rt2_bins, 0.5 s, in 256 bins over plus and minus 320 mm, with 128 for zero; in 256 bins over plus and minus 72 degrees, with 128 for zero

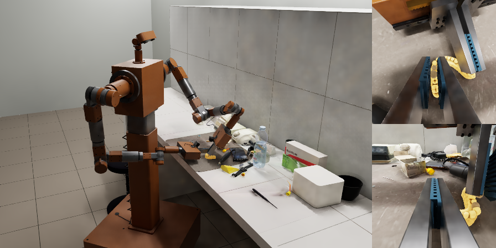R 357 106 31, 77 62 -17, 63 -78 1, 0. L 386 71 43, -52 -21 -83, -37 93 0, 7. Camera 851 -1619 849, -32 88 -34, 94 34 0

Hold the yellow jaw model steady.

0 128 128 127 128 128 128 255 128 129 127 129 128 128 251
